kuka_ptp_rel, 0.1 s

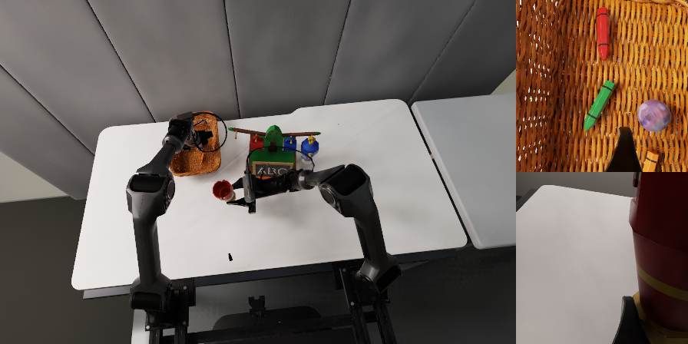R joints 30 128 -63 -71 -56 21, 302 93 104, 1 95 -33, 99 3 12, 43. L joints -9 131 -107 6 42 -24, 545 210 75, 40 -3 -92, 16 -98 10, 44. Camera -80 21 982, 47 -3 -88, -9 -100 -1

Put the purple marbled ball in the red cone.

R: PTP_REL {A1 0.05, A2 -0.41, A3 0.23, A4 -0.08, A5 -0.02, A6 -0.36}
R: GRIP(29.9)
L: PTP_REL {A1 0.01, A2 0.07, A3 -0.13, A4 -0.04, A5 0.09, A6 0.03}
